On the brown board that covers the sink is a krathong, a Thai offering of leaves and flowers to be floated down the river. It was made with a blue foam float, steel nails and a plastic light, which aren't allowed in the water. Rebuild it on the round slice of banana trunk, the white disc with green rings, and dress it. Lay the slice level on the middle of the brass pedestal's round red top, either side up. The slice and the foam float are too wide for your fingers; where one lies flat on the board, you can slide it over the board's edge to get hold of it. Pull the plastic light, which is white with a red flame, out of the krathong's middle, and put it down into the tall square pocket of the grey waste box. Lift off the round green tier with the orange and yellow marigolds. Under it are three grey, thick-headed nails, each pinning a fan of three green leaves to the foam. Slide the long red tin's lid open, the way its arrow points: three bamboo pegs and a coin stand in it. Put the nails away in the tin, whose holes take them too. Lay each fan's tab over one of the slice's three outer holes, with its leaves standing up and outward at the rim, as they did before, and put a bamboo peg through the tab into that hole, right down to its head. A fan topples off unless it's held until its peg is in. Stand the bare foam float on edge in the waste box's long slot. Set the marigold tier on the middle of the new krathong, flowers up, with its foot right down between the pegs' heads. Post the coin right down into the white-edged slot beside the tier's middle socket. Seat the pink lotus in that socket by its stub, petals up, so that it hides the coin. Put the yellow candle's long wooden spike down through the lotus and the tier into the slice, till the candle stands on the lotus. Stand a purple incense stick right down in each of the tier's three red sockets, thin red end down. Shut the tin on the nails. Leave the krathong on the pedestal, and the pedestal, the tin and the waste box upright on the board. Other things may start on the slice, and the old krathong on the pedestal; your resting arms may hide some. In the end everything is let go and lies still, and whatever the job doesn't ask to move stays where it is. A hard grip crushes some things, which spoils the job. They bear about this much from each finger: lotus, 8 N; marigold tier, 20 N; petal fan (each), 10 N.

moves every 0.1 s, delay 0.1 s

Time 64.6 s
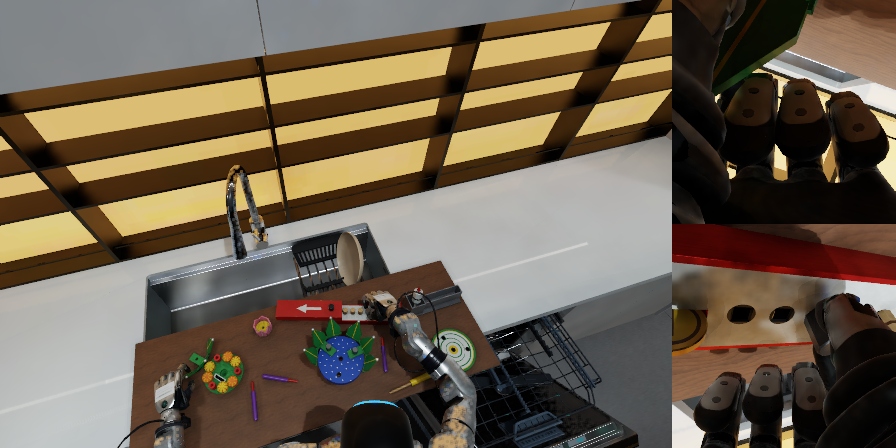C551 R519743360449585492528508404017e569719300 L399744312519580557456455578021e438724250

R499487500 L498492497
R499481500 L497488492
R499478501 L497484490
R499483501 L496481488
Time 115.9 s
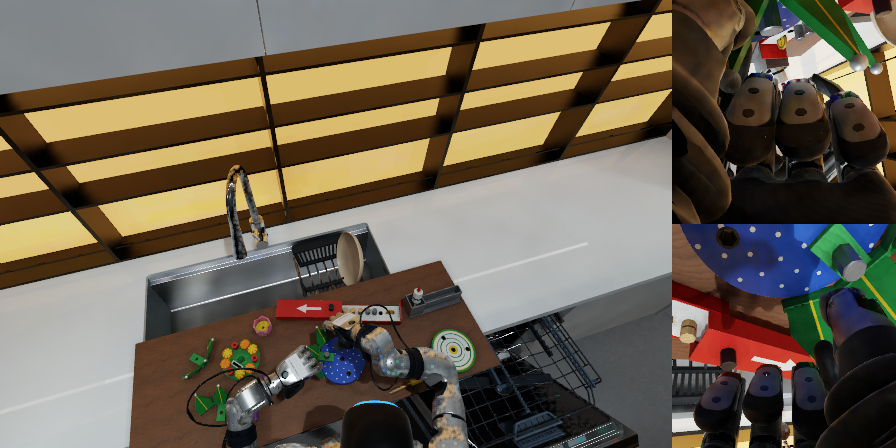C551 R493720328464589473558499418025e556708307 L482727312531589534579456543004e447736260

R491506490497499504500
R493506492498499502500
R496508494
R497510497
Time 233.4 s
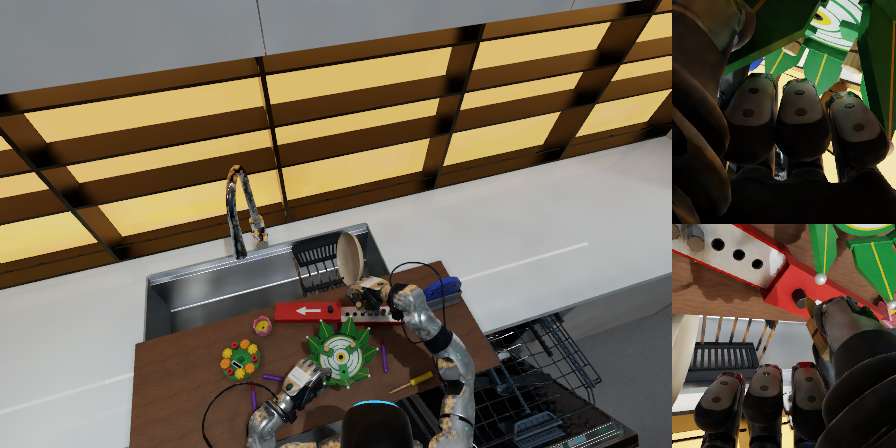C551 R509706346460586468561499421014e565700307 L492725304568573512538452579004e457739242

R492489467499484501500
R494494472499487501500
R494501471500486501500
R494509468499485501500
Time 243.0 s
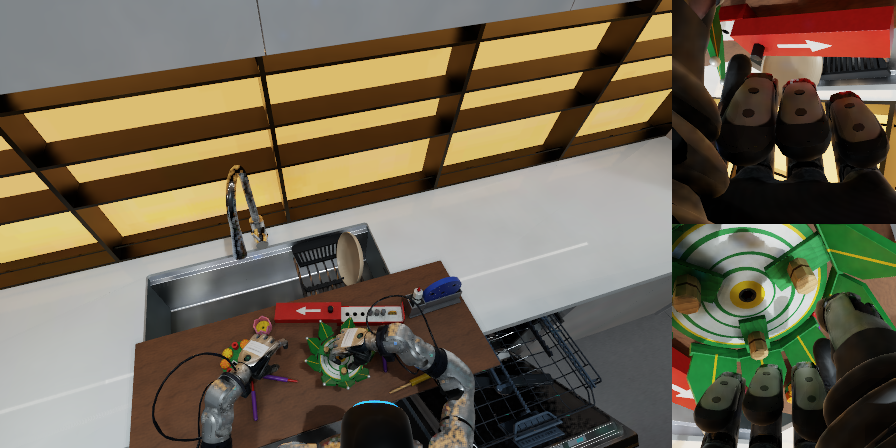C551 R501718313483587454593499464018e567711304 L461720317537592511535475590038e437722253

R511486515501510496500 L467517518497492515500
R512489517501511495500 L468515518497492514500
R514493520501513494500 L468515518497492514500
R516497524502515493500 L467516518497492514500
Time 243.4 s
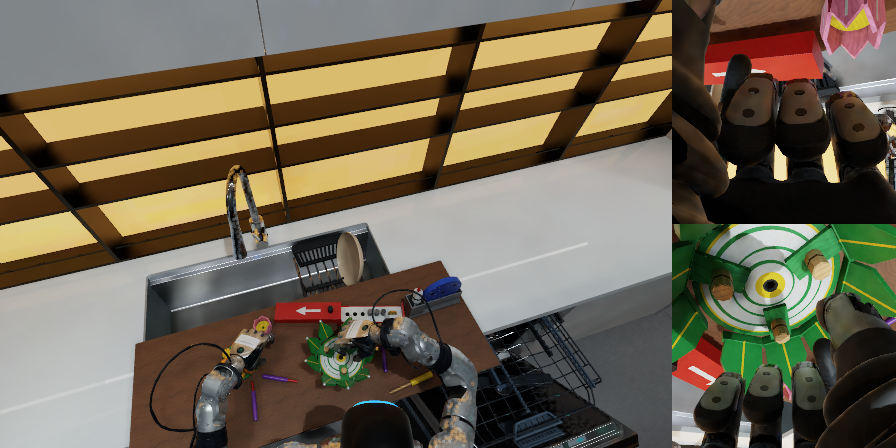C551 R504713317483588456589495455018e568707305 L450726323520598508531486594038e435719256

R517499525502515493500 L468515517498492513500
R518500526503516493500 L467516517498492514500
R520501528503517492500 L466516518498492515500
R517501524503515493500 L472512515498493512500
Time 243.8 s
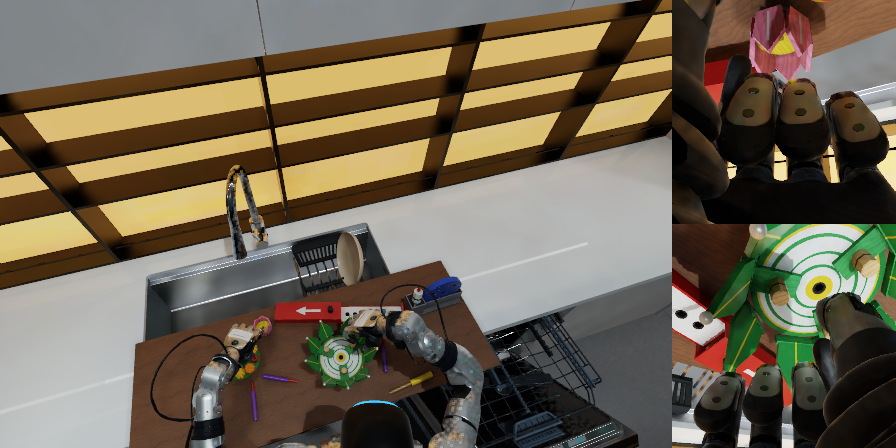C551 R510713325483591461580489441019e570703304 L440733329504600505524494597038e434716259

R519501527503516492500 L477508511498495509500
R523500531503519490500e505482499 L481505510499495508500
R527500536504522489500e504479499 L486501507500497506500
R528501537503523489500 L491497504501498503500
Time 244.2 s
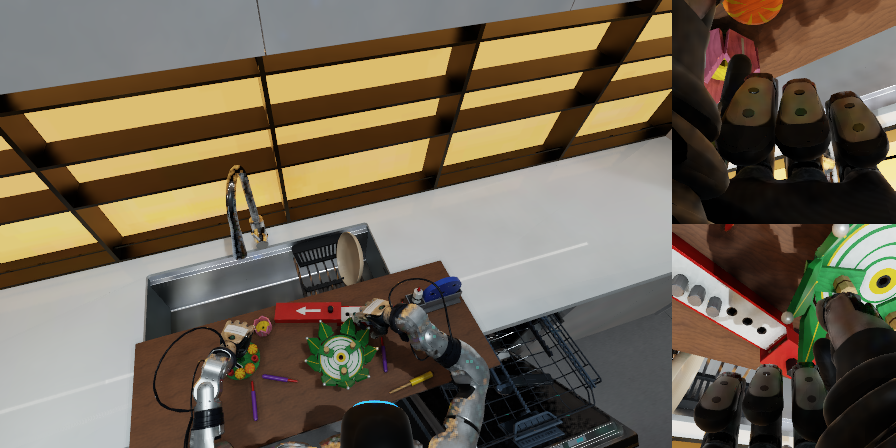C551 R517713334486594468566484427019e571699304 L434738332493600501520501598038e434715263

R527502537503523489500 L495493503502499502500
R529501537504523489500 L496492504503499502500
R530501537504523489500 L497492504503499501500
R529500536504523489500 L497491504504499501500
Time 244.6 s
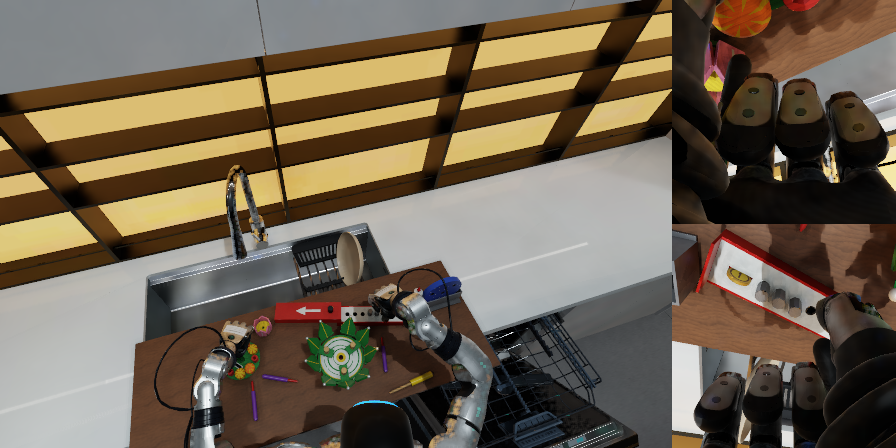C551 R526713346491596474543480412019e570694304 L433739332492600499519502598038e434715263

R528502535504522489500 L498492503503500501500
R528504534505522489500 L498494502
R523517527504517491500 L499497501
R518527521504513492500
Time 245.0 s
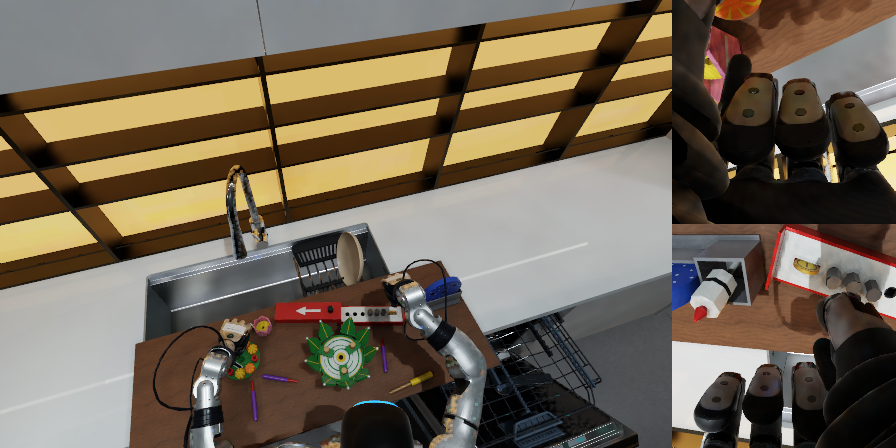C551 R534716357496598479519480404019e567692306 L432737333491600502519500598038e433714263

R512521513503508495500
R508520508502505497500
R505521505502503498500
R503523503502502498500
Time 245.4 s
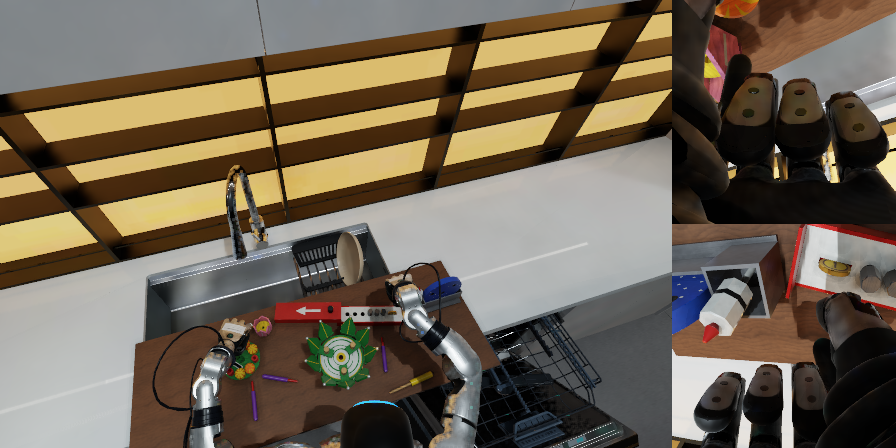C551 R538725360498598480510480403019e566696306 L432737333491600502519500598038e433714264

R502517503503501498500
R502512503503500498500
R501508503
R501506503
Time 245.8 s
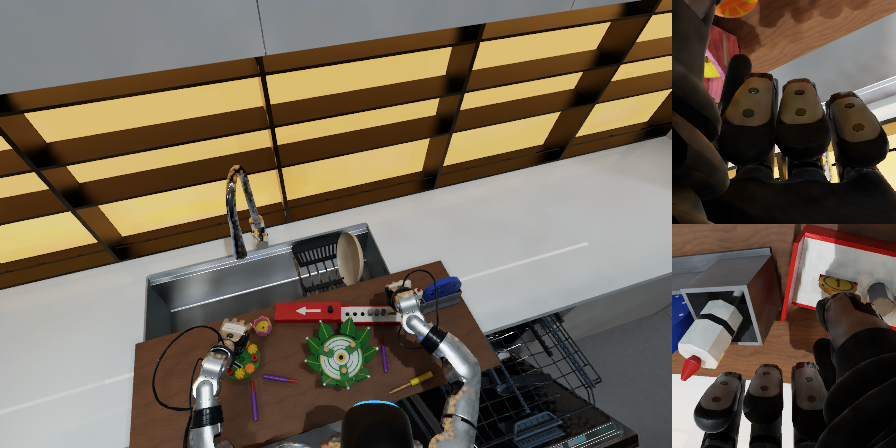C551 R538732360498598480509480402019e566700306 L432737333491600502519499598038e433714264

R501506503
R502507502
R502507502
R502506503
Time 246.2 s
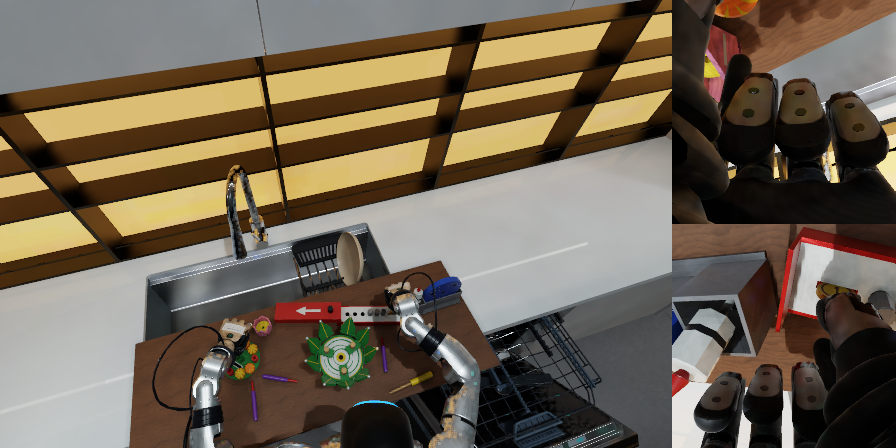C551 R538735360499598480509480402019e566702306 L432737333491600502519499598038e433714264

R502504503
R502501503
R502500503
R502499503
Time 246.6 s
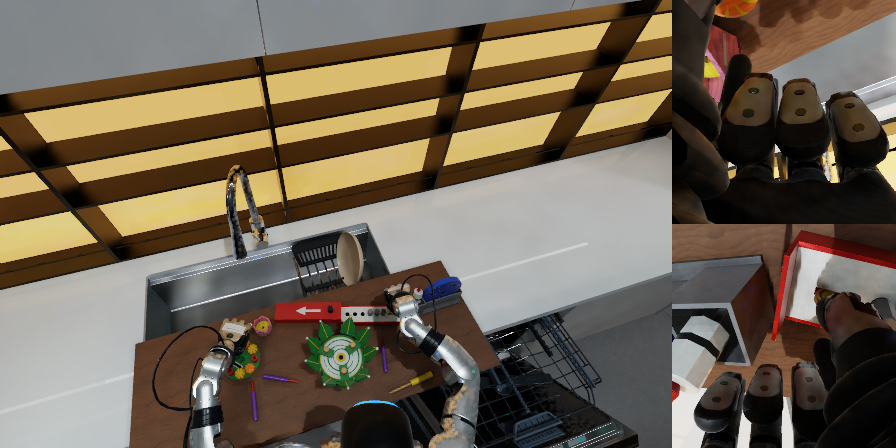C551 R538737360499598480510481402019e566703306 L432737333491600502519499598038e433714264

R502498503
R503498503
R503499503
R502498502
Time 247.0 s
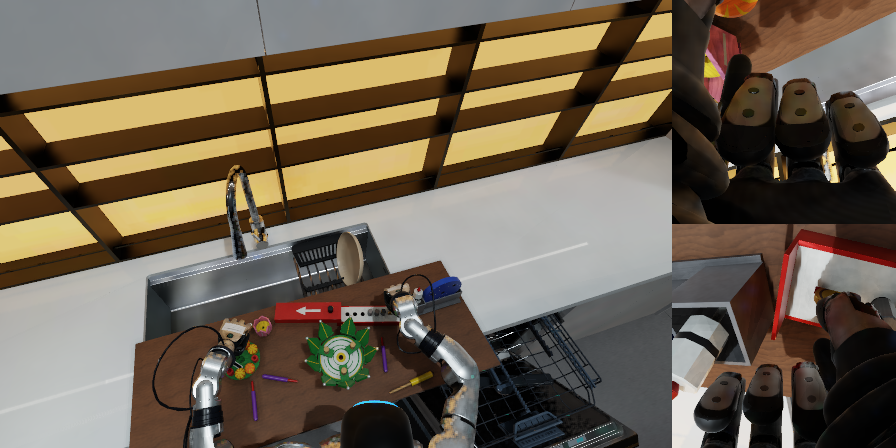C551 R538737360499598481510481402019e566703306 L432737333491600502519499598038e433714264

R501498501
hold
hold
hold
